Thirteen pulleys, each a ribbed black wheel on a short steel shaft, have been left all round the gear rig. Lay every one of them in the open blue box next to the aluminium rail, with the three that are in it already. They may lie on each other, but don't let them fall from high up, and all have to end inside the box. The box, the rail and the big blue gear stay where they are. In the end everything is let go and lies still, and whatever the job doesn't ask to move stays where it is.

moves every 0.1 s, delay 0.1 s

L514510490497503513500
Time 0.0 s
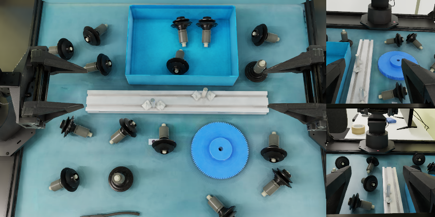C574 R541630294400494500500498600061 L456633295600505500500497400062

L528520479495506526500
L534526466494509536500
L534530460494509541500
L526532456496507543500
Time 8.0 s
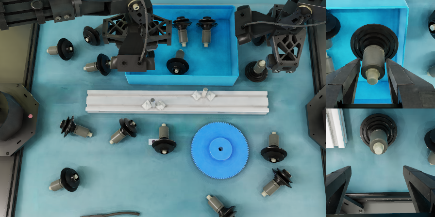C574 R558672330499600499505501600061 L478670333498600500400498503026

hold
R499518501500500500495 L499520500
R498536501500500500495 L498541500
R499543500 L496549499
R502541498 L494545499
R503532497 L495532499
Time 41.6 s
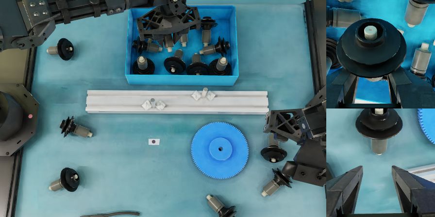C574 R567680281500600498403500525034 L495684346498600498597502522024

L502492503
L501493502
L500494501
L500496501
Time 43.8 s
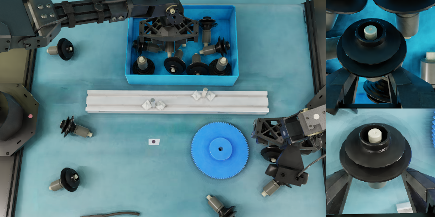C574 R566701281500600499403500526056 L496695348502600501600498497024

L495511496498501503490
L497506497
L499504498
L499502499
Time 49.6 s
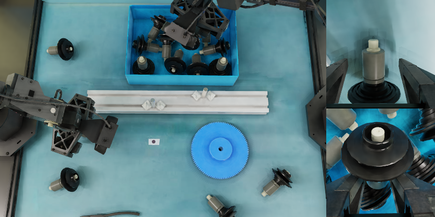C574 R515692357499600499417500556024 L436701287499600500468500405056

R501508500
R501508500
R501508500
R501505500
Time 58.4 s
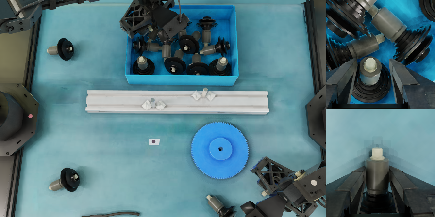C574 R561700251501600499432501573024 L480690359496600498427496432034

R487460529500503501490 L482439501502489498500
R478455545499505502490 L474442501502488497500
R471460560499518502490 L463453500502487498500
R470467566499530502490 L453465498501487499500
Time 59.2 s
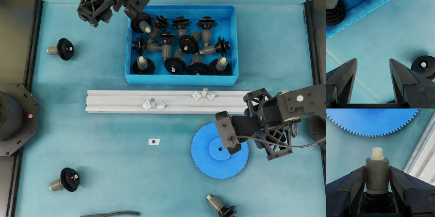C574 R547681289501600499485502599024 L454668355498600498449497414034

R472482565501546502490 L446500494501487499500
R472483565501546501490 L446502493501487499500
R472482566501546501490 L446504493501487500500
R472482566501546501490 L446506494501487500500
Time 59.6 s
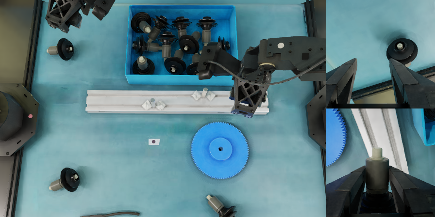C574 R537676311500600499543501590024 L436668352499600499463498407034

R472483566501545502490 L447510494500487500500
R472485567501545502490 L448514494500487500500
R472491567501546502490 L454521494500488500500
R473497567501545501490 L461526495500489500500
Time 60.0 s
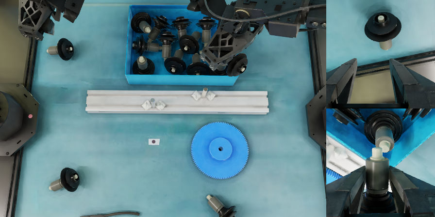C574 R528673335500600499586501552024 L418673349499600499478499402034

R479509551501538501490 L474527497500492500500
R484518534502531502490 L485526498500493500500
R489512517502517502490 L493517499499496500500
R492501509502506502490 L496510499
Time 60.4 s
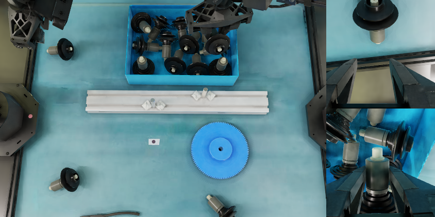C574 R524679348501600498599499516024 L412680349500600500486500401034

R495493505502501502490 L497505500
R495492505502501503490 L498505500
R496492504502501502490 L498505500
R495492503 L498504500
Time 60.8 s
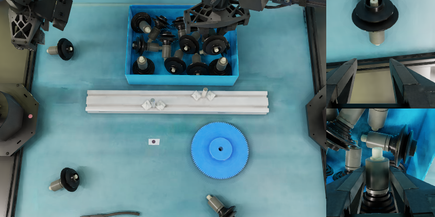C574 R523680349501600498599499513024 L411681349500600500487500401034

R496493503 L499502500
R498495502
R499496502
R500496500
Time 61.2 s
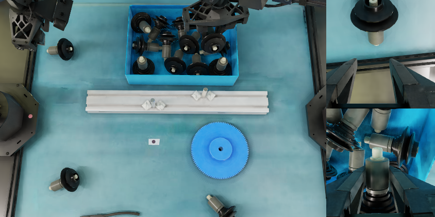C574 R522679350500600499599500513024 L411682348499600499487499401034

R500497500
R500497500
R499497500
hold
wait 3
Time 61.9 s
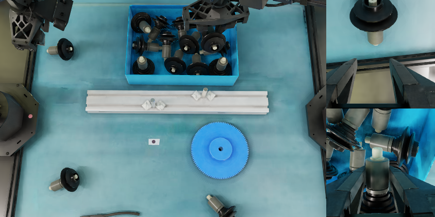C574 R522678350499600500599501512024 L411682348499600499487499401034

hold
hold
R500515501 L500521500500498500523
R499530501 L500542500500496500523
R501537500 L500548499500497500513
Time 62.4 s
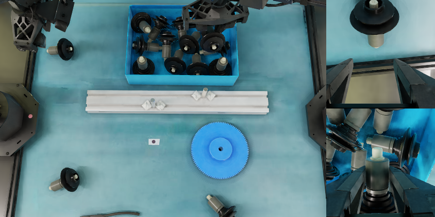C574 R521680350497600501599503512024 L411688349499600499489499401055

R504539498498499498490 L500543499
R504532497498500498490 L499532498
R505527497498499497490 L499523497
R505520497498499497490 L500512497
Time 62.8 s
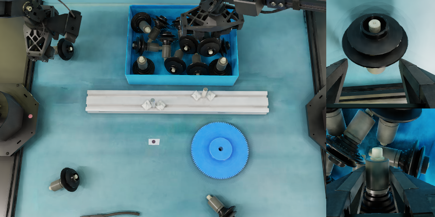C574 R520687351496600502599503512024 L411700349499600499490499400056

R506516497498500497490 L500505497
R505513496498500497490 L499502498
R505512497498499497490 L499502497
R505512496498499497490 L499501497
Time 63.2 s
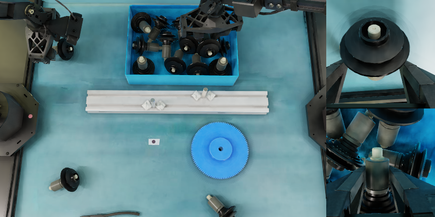C574 R520688351496600502599503512024 L411701349499600499490499400056

R505512496498500497490 L500501498
R504509497
R503505498
R502504499
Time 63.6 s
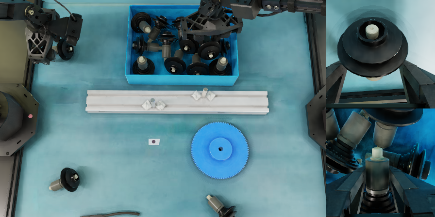C574 R521691350499600500599501512024 L411702348499600499491499400056

hold
hold
hold
hold
R500500500500500500514 L500500499500500500460
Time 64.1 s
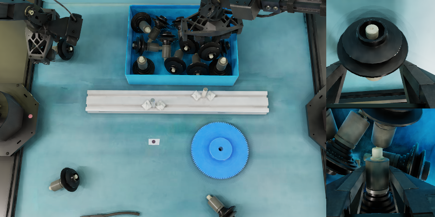C574 R521691350499600500599501512024 L411702348499600499491499400056

R500499500500500500511 L500500500500500500460
R500500500500500500509 L500500500500500500460
L500500500500500500476
L500500500500500500477
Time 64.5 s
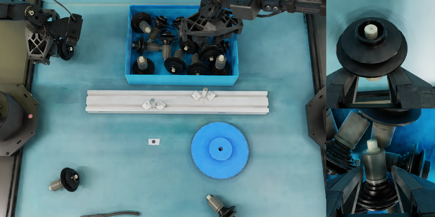C574 R521691350499600500599501512034 L411702348499600499491499400024

L500500500500500500477
hold
hold
R500480500500498500500
R500459500500496500500
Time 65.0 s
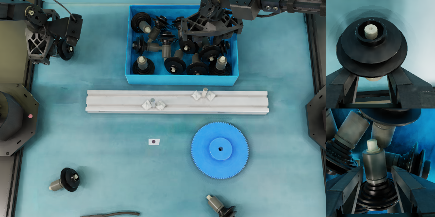C574 R522691350500600500599500513034 L411702348499600499491499400024

R498439491501493502500 L503489500
R496429481502491503500 L505479500
R495450455501489503500 L521465500
R494475434501488502500 L536456502503502499490
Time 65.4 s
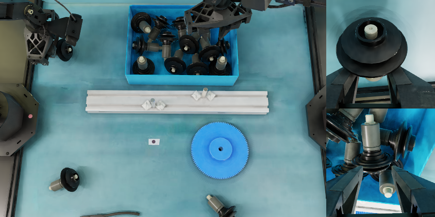C574 R523675346501600499598500520034 L411699347498600496492496400024

R496495421501487501500 L551458500503510499490
R498501420501488501500 L558462499503516498490
R499503421500489502500 L563467498502524498490
R500504422500489502500 L565472498501531498490
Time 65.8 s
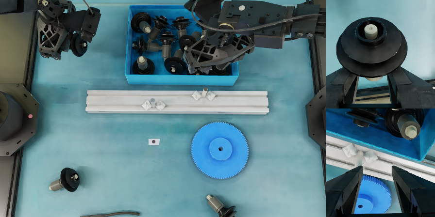C574 R522673319500600499594500535034 L428686345498600498479498402024

R500504422500489502500 L567476497501535499490
R500505421500488501500 L567477497501535499490
R501505421500489501500 L567478497501535498490
R501506422500489501500 L567477497501535498490
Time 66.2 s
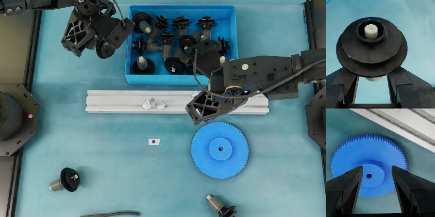C574 R523676289500600499588501548034 L452679342497600498436497423024

R501507422500489501500 L567479497501535498490
R501509422500489500500 L568479496501536498490
R499507422500489500500 L567487496501535498490
R498507422500489500500 L566492496501534497490
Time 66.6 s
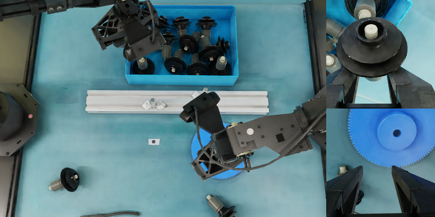C574 R524678265500600499581500558034 L472676341496600498411496454024

R498505433500490501500 L549503497501528497490
R498504445500492501500 L533512500501522497490
R498501468500496501500 L517506503501512497490
R497499486 L510497505502505497490
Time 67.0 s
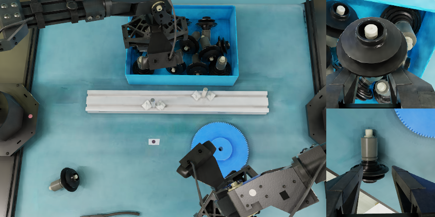C574 R525681244500600499574500567034 L486681338496600499401496485024

R497498495 L507490504502501497490
R496498497 L506489504502500497490
R497498498 L506488503501501497490
R497498498 L506488503501501497490
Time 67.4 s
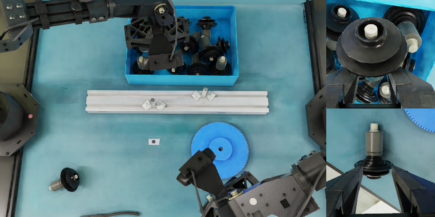C574 R525681242500600499573500568034 L487682339496600499401496487024

R498498498 L504491503
L502493502
L501494502
L501495501
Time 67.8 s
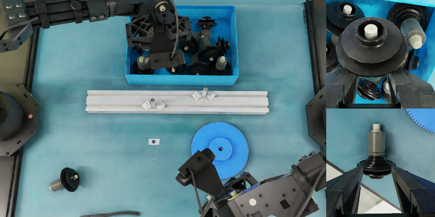C574 R524680241499600499574501567034 L488681339497600500401497488024

L500496500
L500497500
L500496500
L499497501
L499498500
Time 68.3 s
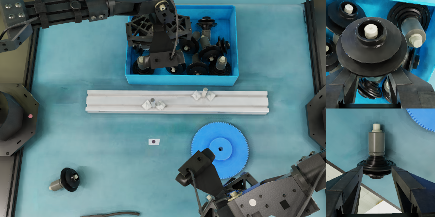C574 R524680241499600499574501567034 L489680339498600500401498488024

hold
hold
hold
hold
R500521500500500500522 L499516500
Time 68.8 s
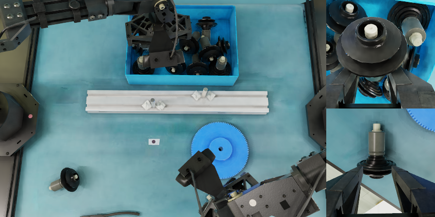C574 R524681241499600499574501568034 L489679339498600500401499488024

R500542499500501500522 L499532500
R501550500500501499513 L499536500
R504547500 L498536500
R504534501 L497530499
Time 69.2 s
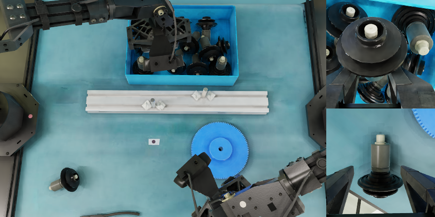C574 R523692240499600499574502567055 L489685340501600501401501488024

R504525501 L496526499
R504514502 L496521498
R504508502 L496517499
R504505502 L496514499499499503490
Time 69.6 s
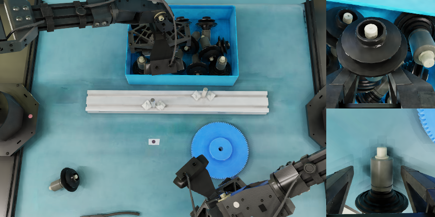C574 R523700240499600499574502567056 L489689340501600501401501488024

R504504502 L496513499
R504503502 L496513499
R504503502 L496513499
R504503502 L496511499
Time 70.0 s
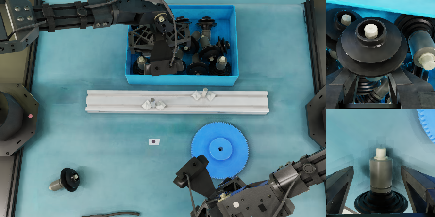C574 R523700240499600499574501567056 L489691340500600500401500488024

R502501501 L498506499
L499503500
hold
hold
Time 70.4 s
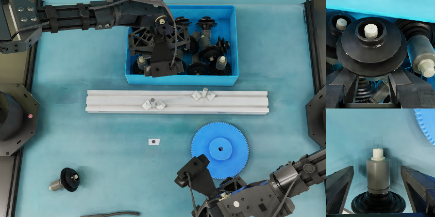C574 R524701241500600499574501567056 L488692339499600500401499487024

hold
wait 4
R500500500500500500460 L500499500500500500514
R499500500500500501460 L500499500500500500511
R500500500500500501460 L500500500500500500509
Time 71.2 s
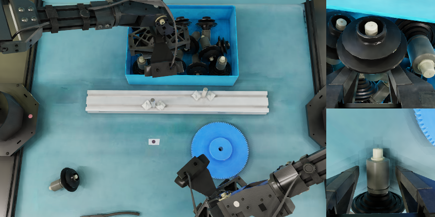C574 R524701241500600499575501567033 L488692340499600500401499487029

R499499499500500501476
R500499499500500500476
R500499500500500500476
hold
